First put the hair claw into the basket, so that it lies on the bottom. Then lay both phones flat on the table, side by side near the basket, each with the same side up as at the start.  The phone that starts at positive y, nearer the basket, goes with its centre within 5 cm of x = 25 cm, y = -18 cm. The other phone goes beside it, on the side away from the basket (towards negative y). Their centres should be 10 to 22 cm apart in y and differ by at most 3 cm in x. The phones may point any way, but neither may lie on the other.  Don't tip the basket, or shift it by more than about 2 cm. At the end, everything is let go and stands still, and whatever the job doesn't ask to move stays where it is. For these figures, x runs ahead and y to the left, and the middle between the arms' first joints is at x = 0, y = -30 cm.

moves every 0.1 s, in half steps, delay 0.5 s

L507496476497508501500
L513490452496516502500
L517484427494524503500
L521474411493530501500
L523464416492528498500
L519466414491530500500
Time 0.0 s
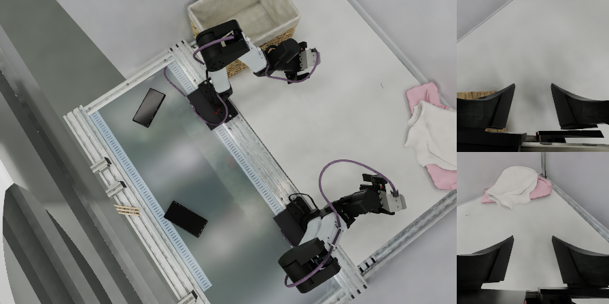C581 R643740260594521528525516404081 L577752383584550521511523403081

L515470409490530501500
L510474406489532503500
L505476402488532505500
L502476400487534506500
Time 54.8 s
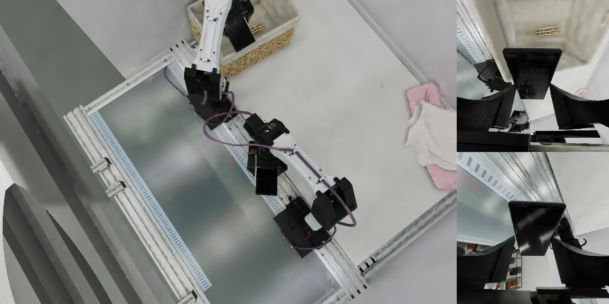C581 R539736276508598481599490494075 L511699392516594529590474535074

R562526554505530491490 L602514510501550489490
R563528555505530491490 L604518504501550489490
R563528555505530491490 L606520500500548491490
R565532556505532491490 L604528495500546491490
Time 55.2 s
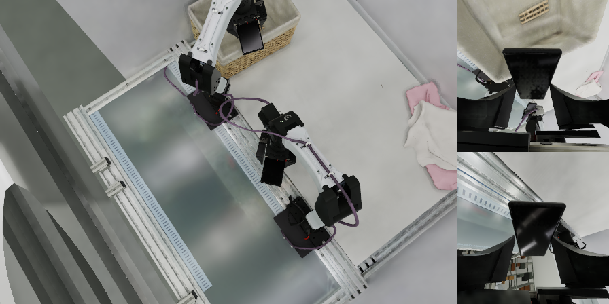C581 R545737284508599486597489480075 L521700390523595522596474513074

R564534557504532493490 L604532490499546493490
R565536560505530496490 L605542486500544496490
R565540560505530496490 L602550482499544497490
R548538548500522496490 L581544491499532497490
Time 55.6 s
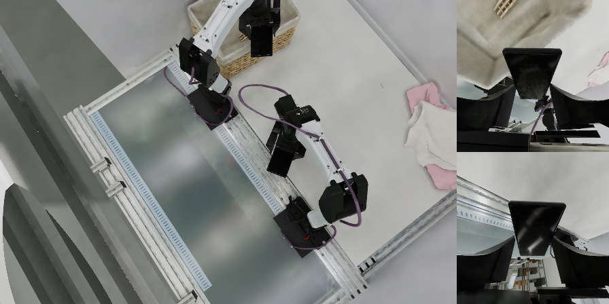C581 R554739292507599492593490464075 L533702386527595514596474489074

R545540546500520496490 L573554489497528501490
R547542547499520497490 L569564484497526505490
R544540544499520497490 L565568482497524505490
R553542544499522497490 L565578475497528510490
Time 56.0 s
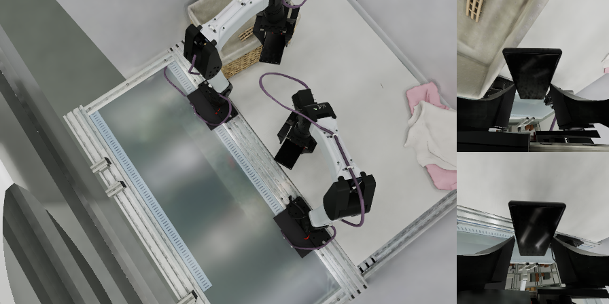C581 R563740300507600498586493449075 L544707381528596506591475467074

R554544542498522499490 L561584475499526511490
R551544540500520500490 L557584477500524512490
R553546540500522500490 L554592471502524513490
R553548537499522502490 L549594466502524513490
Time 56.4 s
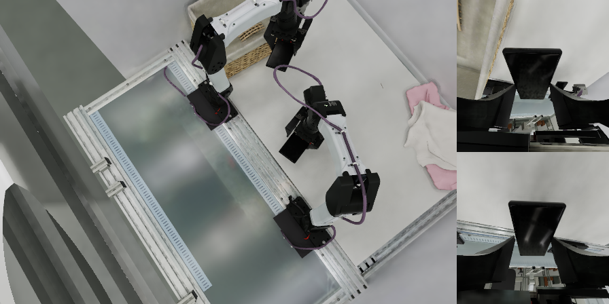C581 R569742305507600501580495440075 L552712376526597500586477454074

R552550534497520501490 L545596466502524513490
R553558532496520502490 L541598464504524514490
R551562531498520503490 L536600461504524514490
R551562531498520503490 L533602459505524515490
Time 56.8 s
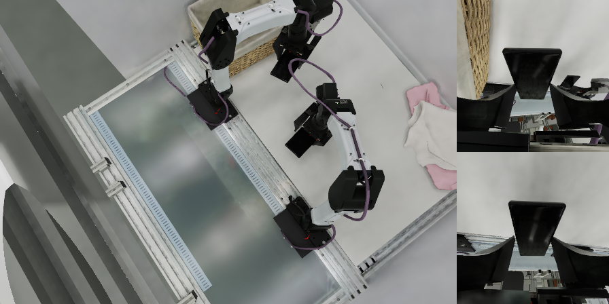C581 R576744309507600504574497432075 L558721370519598496580483443074

R541564526497516505490 L526604459505522515490
R531568518494512506490 L523608460506522513490
R523568513494510506490 L518606464505518512490
R514564508494508506490 L514588476504514509490
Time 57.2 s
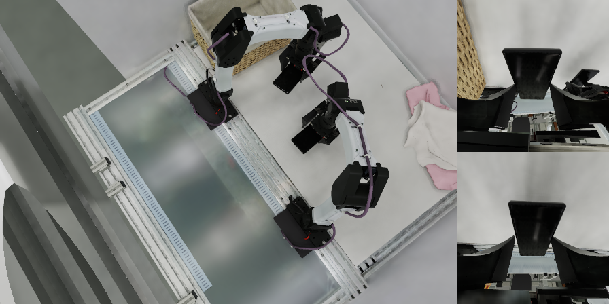C581 R584747312508600505567498425075 L562732363511599495573489432074

R511564501492506507490 L512578484503510506490
R507566495490506506490 L508570491502506504490
R505568491487504506490 L504570493504506505490
R505566491487504506490 L499568493503504506490
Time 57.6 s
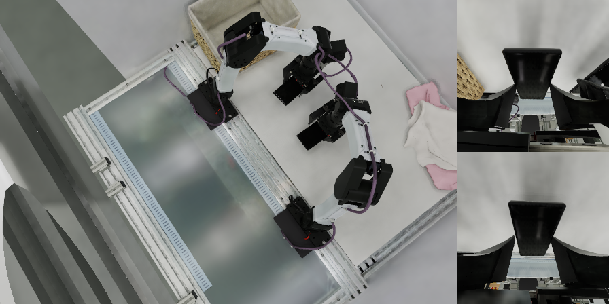C581 R590751316508599508561501421075 L565746354502600497563496423074

R505562491487504506490 L499560493501504505490
R503560490487504506490 L499554495
R502560488487504506490 L497550498
R501560487487502506490 L496550500
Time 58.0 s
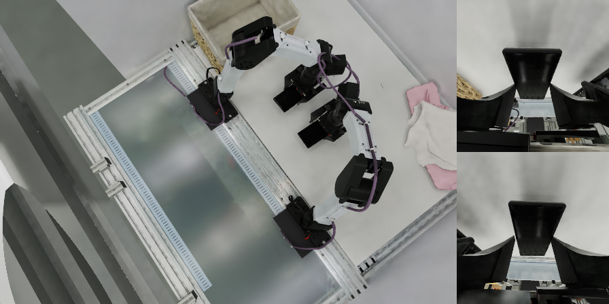C581 R591754317508599509560502420075 L566753352501600498560498420074

R501562487487502506490 L493552501501502505490
R502560488487502506490 L491552500501502507490
R502558488487502506490 L491546500501502507490
R502554488487502506490 L491540500501500505490
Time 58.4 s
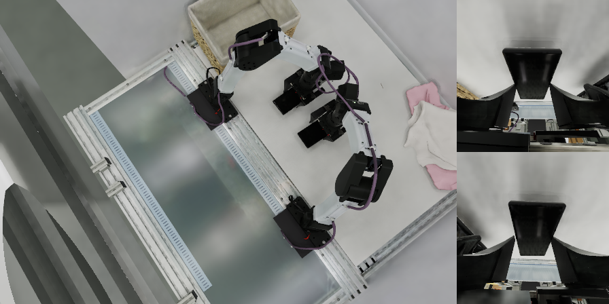C581 R591756318508599509560503420075 L566756351501600498559498419074

R502550485487502506490 L491534500
R502550485485502505490 L491532500
R502550485485502505490 L491530500
R502548485485502505490 L492528502
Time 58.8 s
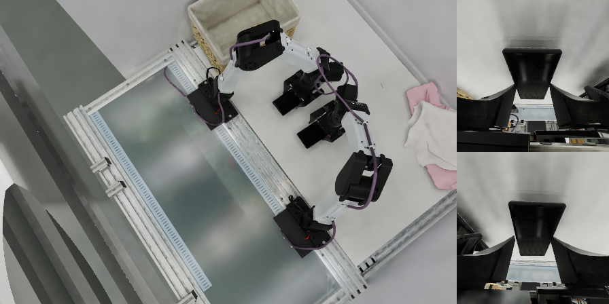C581 R591757318508599509560503420075 L566759351501600499559498419074

R502548485485502505490 L490528501499500506490
R502548485487502506490 L490528501499500506490
R502548485487502506490 L491528500499500506490
R502548485487502506490 L491528500499500506490
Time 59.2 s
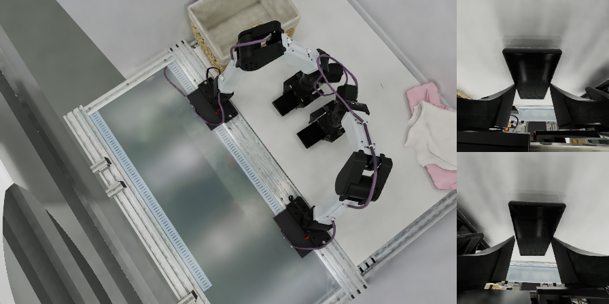C581 R591758318507599509559503420075 L567759351501600499559499419074

R502548485485502505490 L491528500499500506490
R502546485485502505490 L491528500499500506490
R502544485488502505490 L491528500499500506490
R500534488491502504490 L491528500499500506490
R499530490491502504490 L491526500
R499528490491502504490 L492520498
R500526491491502504490 L497508498
R500526491491502504490
R500526491491502504490
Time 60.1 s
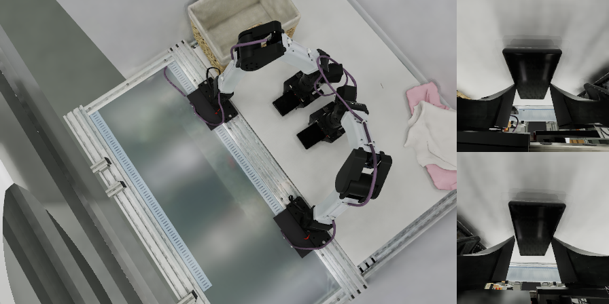C581 R591760317507599507559502419075 L566761351500600499559499419074

R500526491491502504490
R500526491491502504490
R499524493492500502490
R499516495
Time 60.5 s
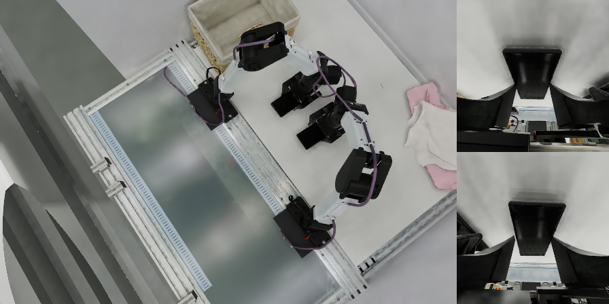C581 R591761317507600507559502419075 L565763351498600499559500419074

R498506499
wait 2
R498504499
R498504499
R498504499
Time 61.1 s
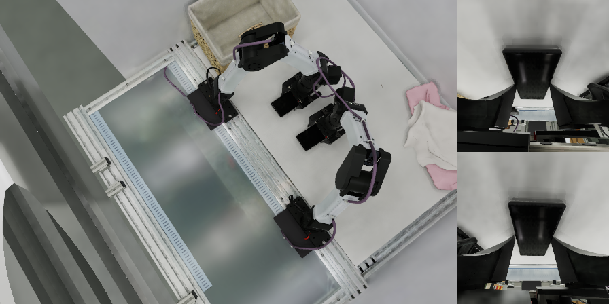C581 R592763316506600504559500419075 L565763351498600499559500419074

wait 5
R501506498 L500504500
R501508498 L500508500
R501508498500500500514 L500508500500500500514
R500508500500500500506 L500508500500500500507
R500508500500500500506 L500506500500500500507
R502508497 L499506502
R502496497 L497494501
R502484497 L497482501
R500460496 L497458501
R503436499 L497434501
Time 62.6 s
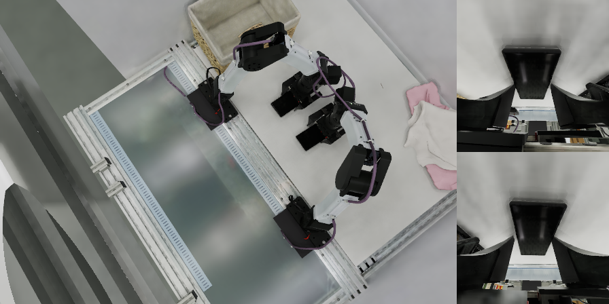C581 R591763316505600505559501419079 L566763351499600498558499419079

R503408499 L497404501
R502386497 L500378500
R500374484 L493364501
R498362476 L479362500
R499388477 L472398500
R499418481 L472432500
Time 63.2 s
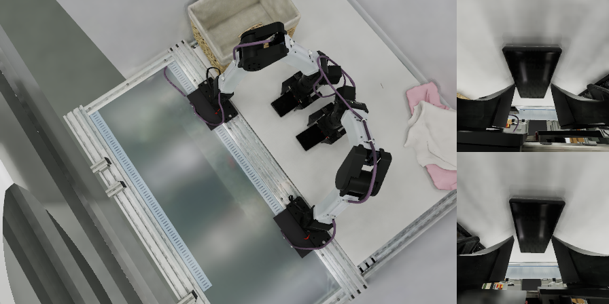C581 R591760317505600503559499419079 L565760351497600498558500419080

R498450483 L475460500
R499466486 L482468499
R501466494 L489470499
R502468497505502499500 L493470501
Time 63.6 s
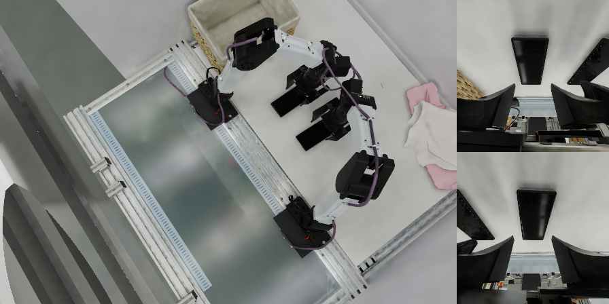C581 R591745316505600503559500419079 L567744351501600499558498419080

R501466498505502499500 L495470501
R503466499508502498500 L495470501
R502466501508500498500 L496470500
R501468503508500498500 L496470500
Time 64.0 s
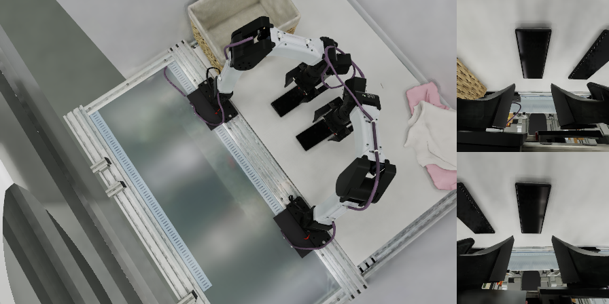C581 R591744314505600501559498419079 L565743351498600498558500419080

R501468503508500498500 L497472501
R502468501508500498500 L498474499
R502468501508502498500 L500474500
R502468501508502498500 L500474500
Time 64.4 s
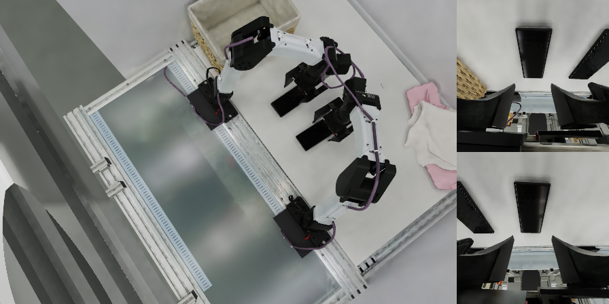C581 R591744314505600501559498419080 L564743351498600498558500419080

R501468503508500498500 L502474501
R501468503508500498500 L502474501
R501468503508500498500 L502474501
R502468501508502498500 L500476500
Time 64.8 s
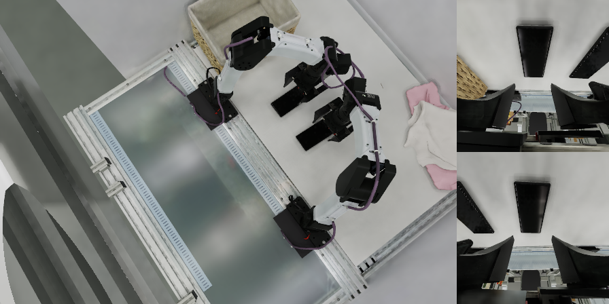C581 R591744314505600501559498419080 L564742351497600498558500419080

R502468501508500498500 L500476500
R502468501508502498500 L500478500
R501468503508500498500 L500480500
R501468503508500498500 L500482500
R501468503508500498500 L502484501
R502470501508502498500 L500488500
R502470501508502498500 L500490500
R502472501508502498500 L500492500
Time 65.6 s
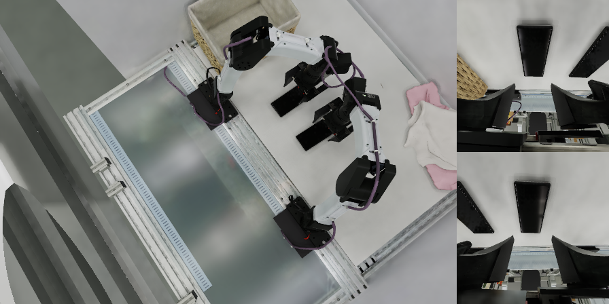C581 R591744314505600500559498419080 L564741351498600498558500419080

R501478503505500499500 L502492501
R501482503 L502492501
R502482501 L500492500
R502484501 L500492500
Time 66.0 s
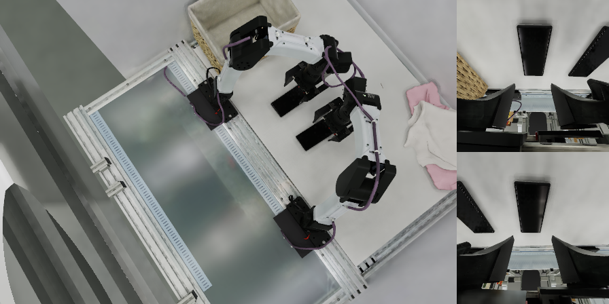C581 R591743314505600501559498419080 L564741351498600498558500419080

R500486500 L502492501
R500486500 L502492501
R500486500 L500492500
R502486501 L500492500
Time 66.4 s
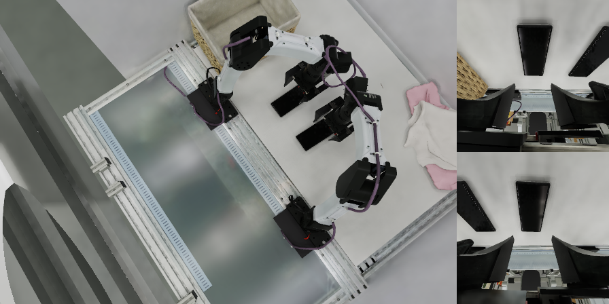C581 R591742314505600502559499419080 L564741351498600498558500419080

R502486501 L500492500
R502486501 L502492501
R500486500 L502492501
R500486500 L500492500
R500486500 L500492500
R502486501 L500492500
R502486501 L500492500
R502486501 L500494500
R499490502 L502494501
R500490500 L502494501
R500492500 L502494501
R502492501 L502496501
R502492501
R502492501
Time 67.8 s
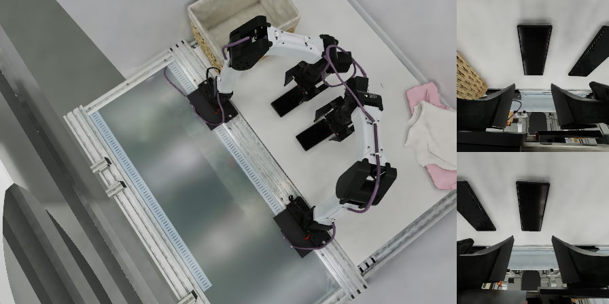C581 R591741314505600503559499419080 L564740351498600498558500419080

R502492501
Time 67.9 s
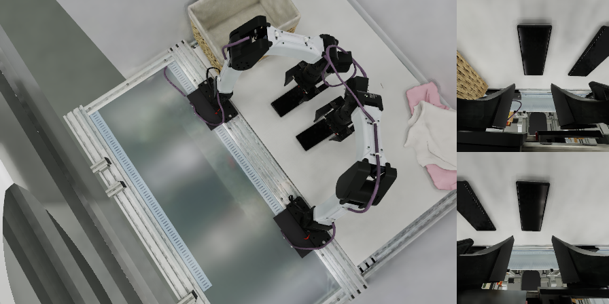C581 R591741314505600503559499419080 L564740351499600498558500419080

done
